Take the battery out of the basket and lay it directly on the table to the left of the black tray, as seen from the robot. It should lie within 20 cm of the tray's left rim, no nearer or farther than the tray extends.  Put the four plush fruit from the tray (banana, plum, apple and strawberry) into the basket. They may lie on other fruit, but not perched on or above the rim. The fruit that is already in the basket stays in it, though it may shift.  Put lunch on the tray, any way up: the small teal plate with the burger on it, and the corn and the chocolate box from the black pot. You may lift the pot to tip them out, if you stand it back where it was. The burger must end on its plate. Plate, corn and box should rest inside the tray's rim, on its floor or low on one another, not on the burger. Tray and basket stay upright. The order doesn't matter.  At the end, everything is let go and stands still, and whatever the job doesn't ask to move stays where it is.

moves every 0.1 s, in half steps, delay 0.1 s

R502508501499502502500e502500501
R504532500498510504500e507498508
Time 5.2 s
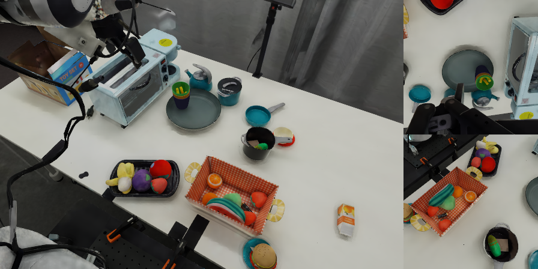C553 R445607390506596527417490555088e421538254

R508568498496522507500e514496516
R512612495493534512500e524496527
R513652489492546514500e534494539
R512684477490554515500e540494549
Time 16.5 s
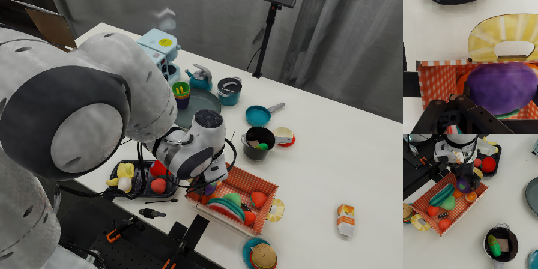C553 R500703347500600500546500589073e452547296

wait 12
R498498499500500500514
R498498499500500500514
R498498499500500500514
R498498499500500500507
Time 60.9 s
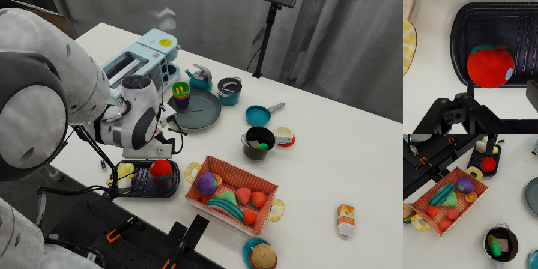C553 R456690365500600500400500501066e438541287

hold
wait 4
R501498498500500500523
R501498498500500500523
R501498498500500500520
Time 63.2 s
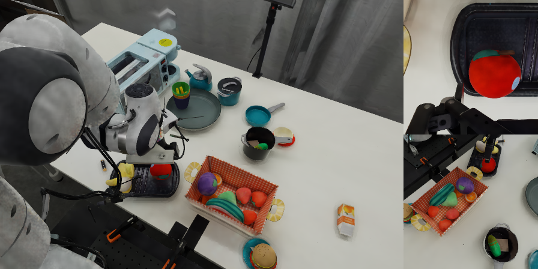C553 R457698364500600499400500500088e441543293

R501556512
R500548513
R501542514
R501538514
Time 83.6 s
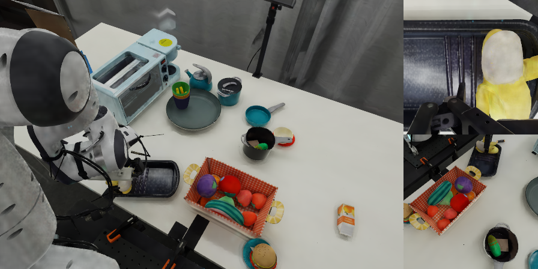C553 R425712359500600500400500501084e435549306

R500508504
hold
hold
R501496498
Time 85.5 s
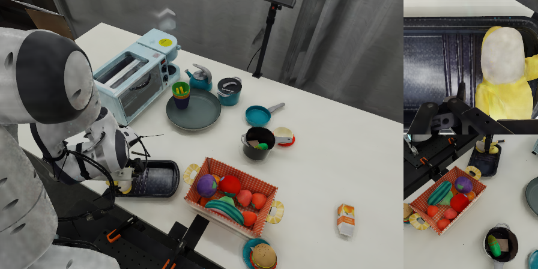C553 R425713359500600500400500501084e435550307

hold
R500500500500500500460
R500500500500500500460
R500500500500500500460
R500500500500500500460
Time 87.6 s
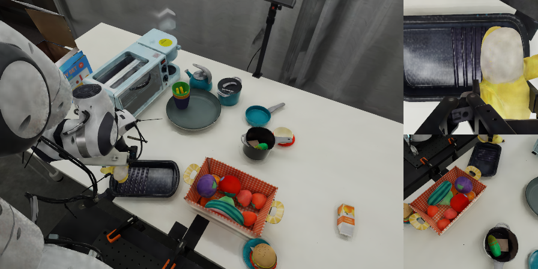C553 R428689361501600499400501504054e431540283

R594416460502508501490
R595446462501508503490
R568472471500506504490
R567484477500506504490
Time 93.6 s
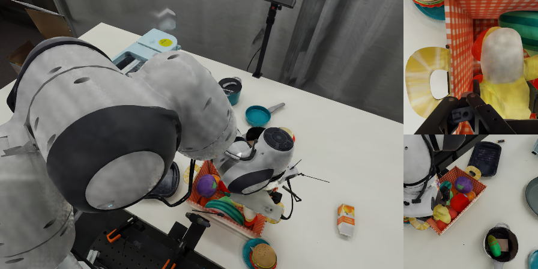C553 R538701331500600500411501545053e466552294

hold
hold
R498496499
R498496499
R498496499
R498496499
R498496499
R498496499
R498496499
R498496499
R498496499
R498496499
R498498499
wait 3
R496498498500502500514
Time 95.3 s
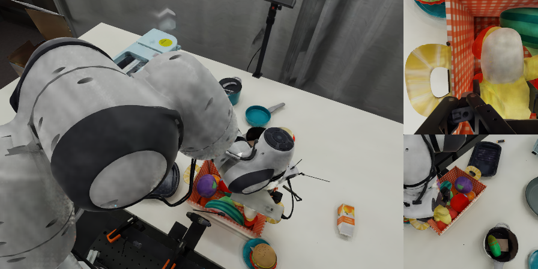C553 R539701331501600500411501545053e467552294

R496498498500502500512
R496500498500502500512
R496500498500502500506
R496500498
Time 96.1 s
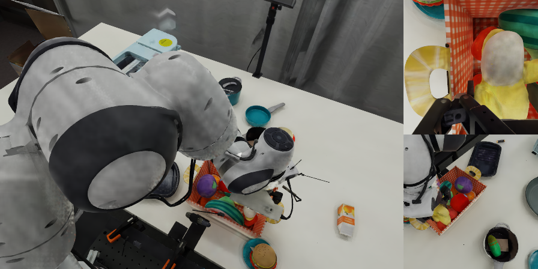C553 R538701331500600500411500546066e466552294

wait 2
R500454500
R500408500
R493372517507494499500
R484350530513488498500
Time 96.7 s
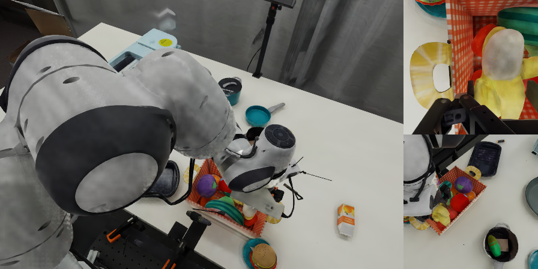C553 R539693333501600502411500546066e463549290

R471380550523480494500
R462418563529472493500
R461462552523474494500
R467484562527474492500
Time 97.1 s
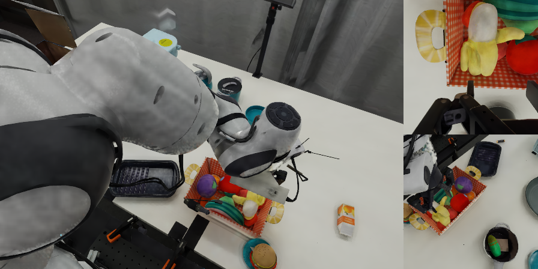C553 R536678340503599513408497540066e455543283

R471494571531472489500
R481496560525476491500
R481492565528474490500
R482488572532472487500
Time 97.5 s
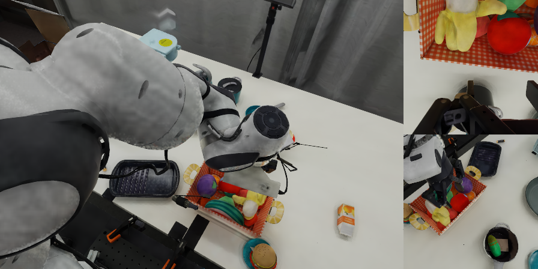C553 R530676351504595530404495528066e452542282

R488490561526476489500
R487490566527474487500
R487488575532470487500
R495492581536464488500
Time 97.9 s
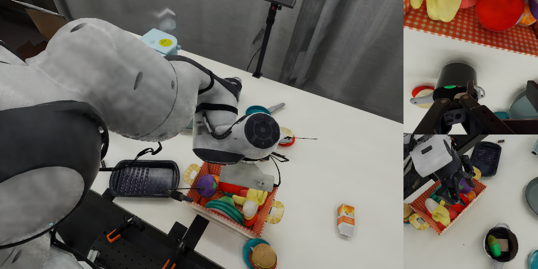C553 R525674361503589545401495516066e451542283

R506496582537460490500
R520510572533454497500
R535522562530450503500
R549534553528448506500
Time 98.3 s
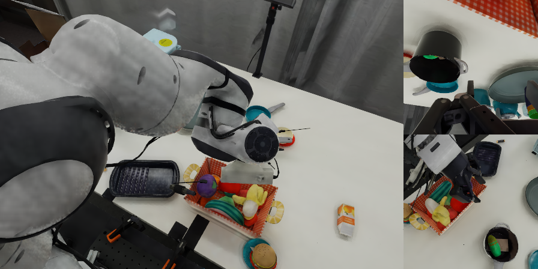C553 R523672369496582558400497499066e453543285

R554540547528446508500
R559546543526446507500
R556550539523444508500
R555552536521442507500
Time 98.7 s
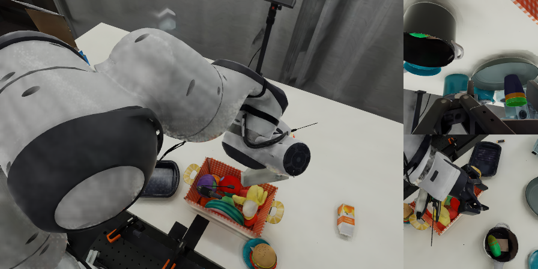C553 R527674374478572565403494474066e464549289

R554554535520442509500
R553554533520442509500
R552556530522442510500
R551554527520444509500
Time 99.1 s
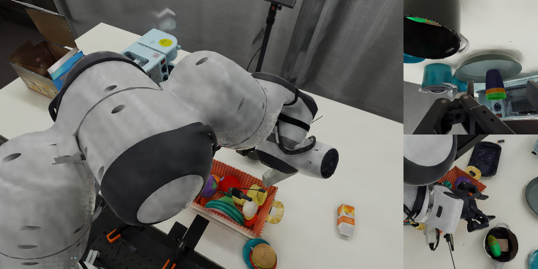C553 R532679379456563564415494447066e479561294

R549552524519450508500
R543548521517456507500
R533538515513468505500
R527534512512472504500
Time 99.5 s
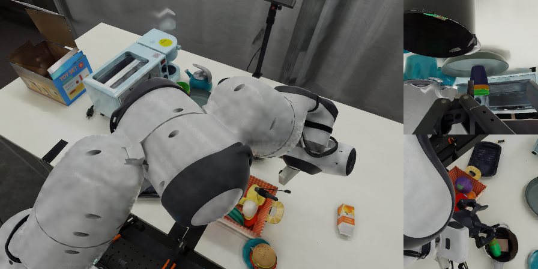C553 R536682381443557559426496433066e489572297

R523528508510474503500
R524526506510472503500
R521524502510476503500
R522526501510476503500
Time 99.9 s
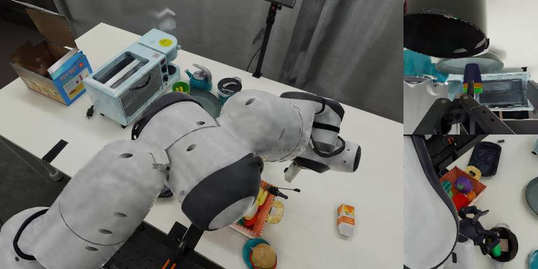C553 R538684383437554556433497426066e494580299

R521530500509478505500
R517526498507482504500
R515524497505486503500
R513522493504488502500
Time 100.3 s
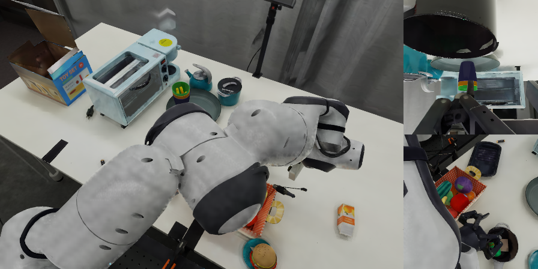C553 R539686385432551553438499422066e497587300

R509518491502490501500
R507516490502492501500
R507514490502492501500
R506512492
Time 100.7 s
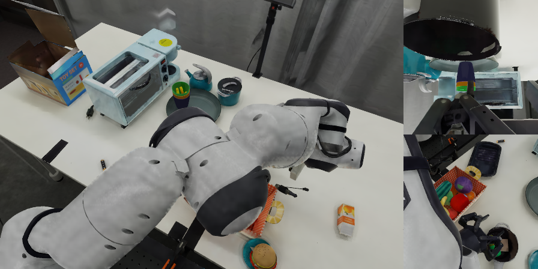C553 R540687384430550551440499420066e498590300

R507510495
R505506498
hold
hold
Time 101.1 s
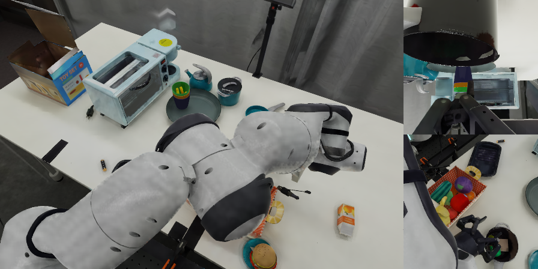C553 R541688383429549551441499419066e500593299

R496496503
R497496501
R496498498
R496498498
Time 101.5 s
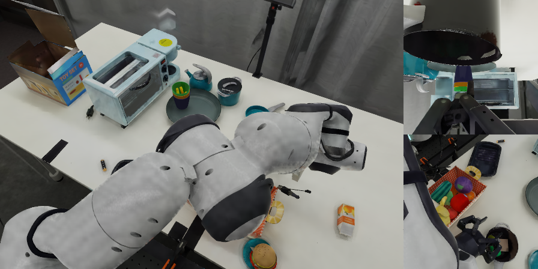C553 R541688384429549550442500419066e500593299

R496498498
R496498498
R496498498
R496498498
R496498498
R497498496
R497498496
R497500496
R497500496
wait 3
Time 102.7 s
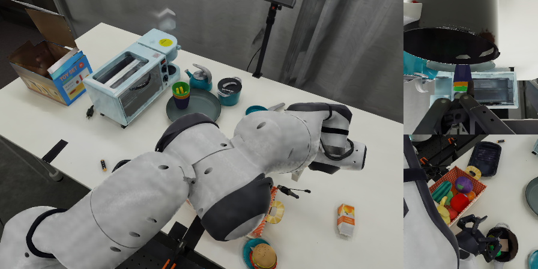C553 R540688383429549550442499419066e499593299

hold
R504502502
R504502502
R504520502501502498470
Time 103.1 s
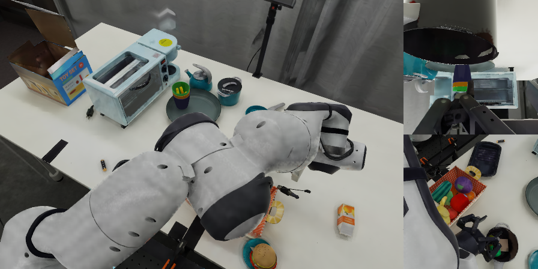C553 R540688383429550550442499419066e499592299

R504534502501502498470
R503544504501502498473
R503540504501500498483
R503540506502500501492
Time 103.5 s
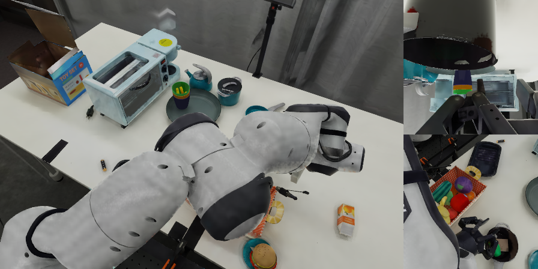C553 R540691383430550550441499419035e499593299

R503538506
R508536506
R510536507
R511534508
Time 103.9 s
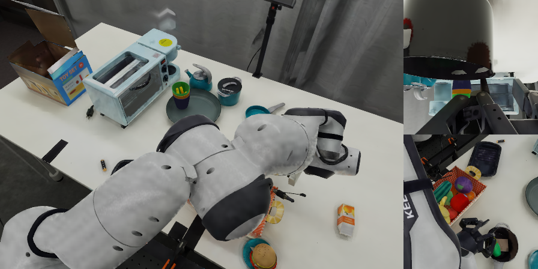C553 R539695382430550550441498419035e500595300

R512528511
R514526512
R514526512
R514522512
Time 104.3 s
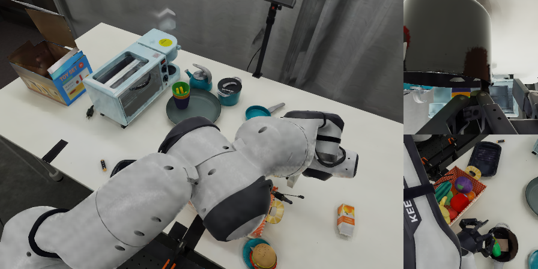C553 R539697382430550550441498419035e500596300

R514520512
R514516512
R514514512
R514514512
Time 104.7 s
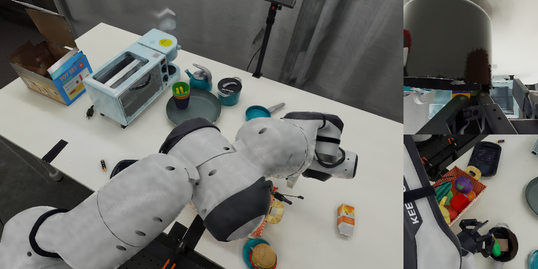C553 R539698382430550550441498419035e500597300

R514514512
R512512511
R510506512
R507500508
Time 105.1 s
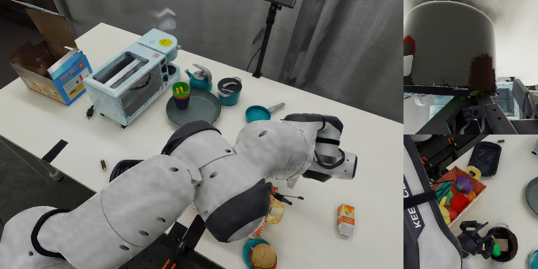C553 R540700383430550550441499419035e501599300

R504494505
R503490499
R500490496
R498492495
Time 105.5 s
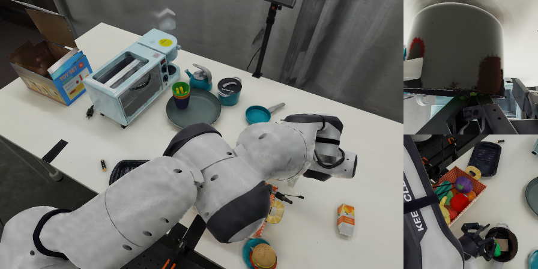C553 R541700384430550551441500419035e501601300

R494494494
R493496496
R494496499
R494498499
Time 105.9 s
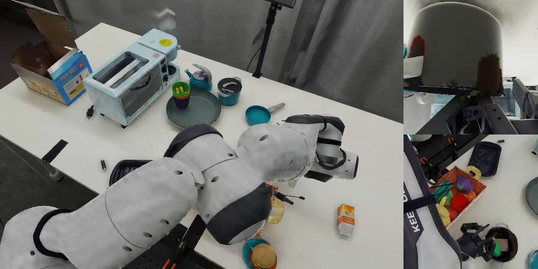C553 R541700384430550551441500419035e502601300

R496498498
R496498498
hold
hold
hold
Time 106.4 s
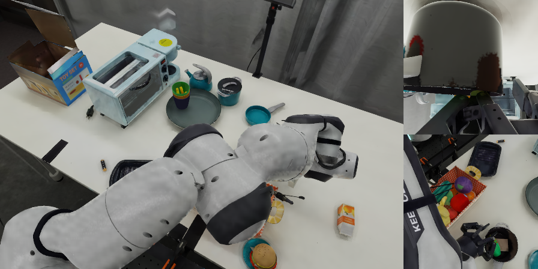C553 R541700384430549551441500419035e502601300

hold
hold
hold
hold
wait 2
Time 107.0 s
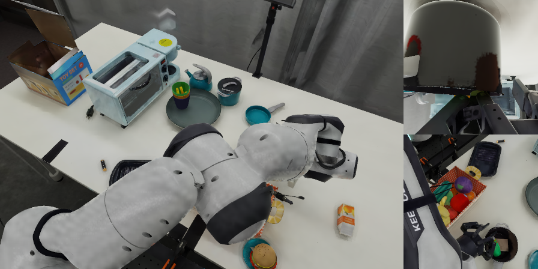C553 R541699383429549551441499419035e502600300

hold
hold
hold
R502504501
R502504501499500497465
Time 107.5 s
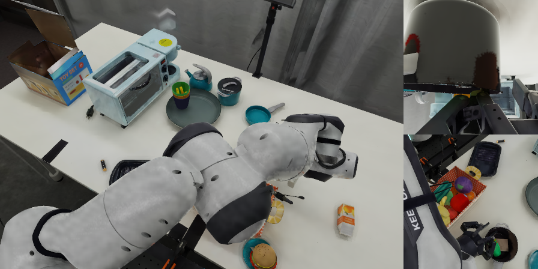C553 R540699383429549551441499419035e501600300

R502504501499500497465
R502504501499500497468
R502502501499500497477
R502502501499500497486
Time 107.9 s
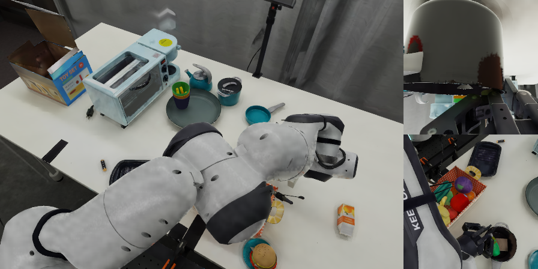C553 R540699383429550551441499419011e501600300

R502502501501500498492
R502502501501500498492
R500502500500500500492
hold
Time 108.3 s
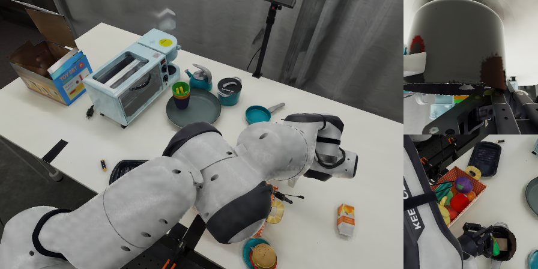C553 R541699384430550551441499419008e501599300

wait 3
R496456500495502497492
R491410500490504497492
R479378498477514497492
R468358496466522495492
R446366496459530496492
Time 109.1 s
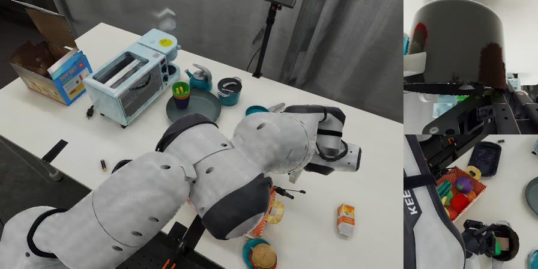C553 R540688385433555550437495422008e496588300

R423382495456536497492
R406408497459536501492
R396430499462536503492
R406448497470532505492
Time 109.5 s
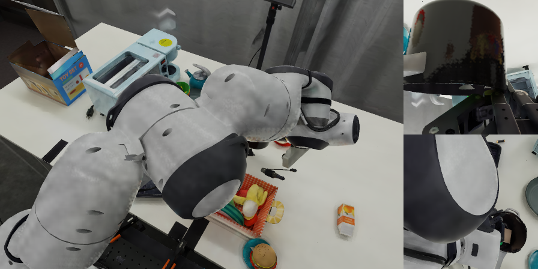C553 R531673387442566548426482435008e484568299

R409458501472532505492
R411460505474534506492
R413460510477534506492
R409460513477534508492
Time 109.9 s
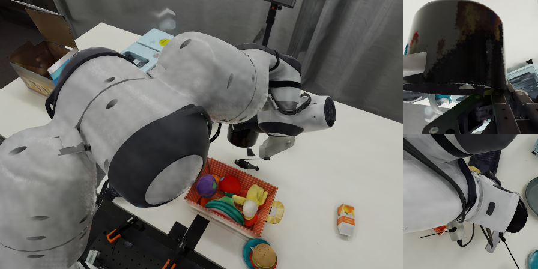C553 R519669387447571546419474447008e473557297

R406460515477536508492
R413464515481536510492
R410466515481538510492
R408470514482540513492
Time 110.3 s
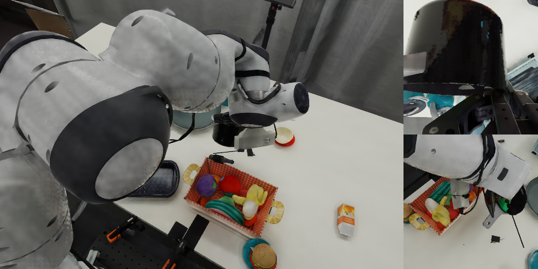C553 R506666388452576544413467463008e462550294

R418474513484536512492
R415476511484536512492
R411478509484540514492
R422480510484536512492
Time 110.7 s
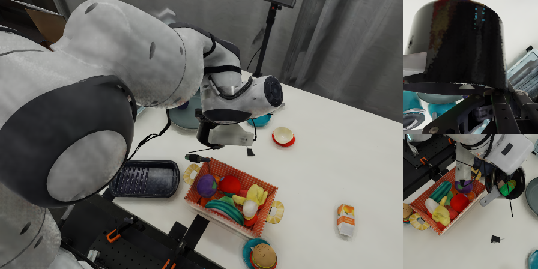C553 R492665389456579543410459483008e453545290

R416482509485538515492
R412484507484540517492
R425486510487536516492
R419488507486538518492
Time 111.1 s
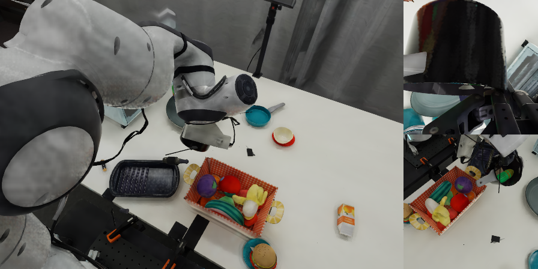C553 R481665388458581542411454499008e447542286

R416488505486540518492
R426486506489536517492
R421488503488538518492
R417488503487540520492
